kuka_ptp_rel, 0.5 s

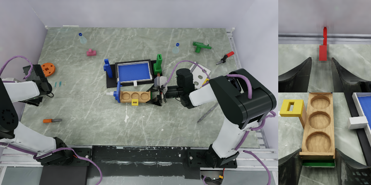R joints 22 115 36 43 -64 -33, 276 -41 24, 0 97 -25, 100 0 1, 52. L joints 21 101 40 0 -54 -55, 252 534 24, -3 86 -52, 100 3 -1, 34. Camera 1 -1 720, 39 1 -92, 1 -100 0

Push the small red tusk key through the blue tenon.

R: GRIP(11.5)
L: PTP_REL {A1 0.63, A2 1.08, A3 -0.35, A4 2.19, A5 0.31, A6 0.91}
L: GRIP(34.0)
